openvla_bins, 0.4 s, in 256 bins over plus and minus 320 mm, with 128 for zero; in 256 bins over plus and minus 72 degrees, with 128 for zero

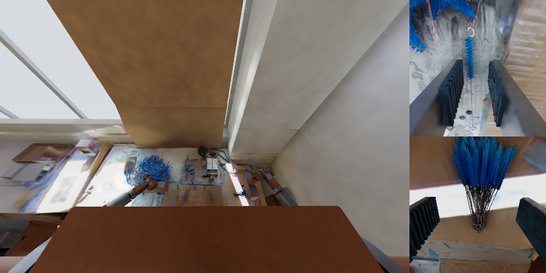R 299 405 852, 1 66 75, 10 74 -66, 70. L -347 439 899, 1 67 74, 100 -6 5, 22. Base. Camera 985, -1 -66 -75

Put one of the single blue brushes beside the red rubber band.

128 128 128 128 128 128 203 128 129 129 128 128 128 64 128 128 128
